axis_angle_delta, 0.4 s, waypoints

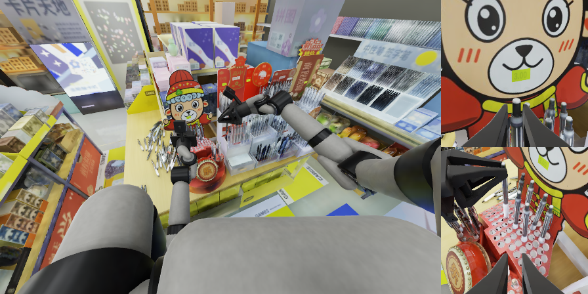R 579 46 332, 12 84 -53, 99 -15 -1, 11. L 578 202 291, 99 5 10, 5 -100 -1, 11. Base. Camera 64 63 676, 71 -3 -71, -2 -100 2

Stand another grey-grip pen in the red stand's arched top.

right position: 0.0 0.0 0.0; rotation: 0.12 0.70 -0.70 0.1; gripper: 1.1
left position: -0.1 0.0 -1.1; rotation: -0.08 0.99 0.06 0.2; gripper: 0.0
base: 0.0 0.0 0.0
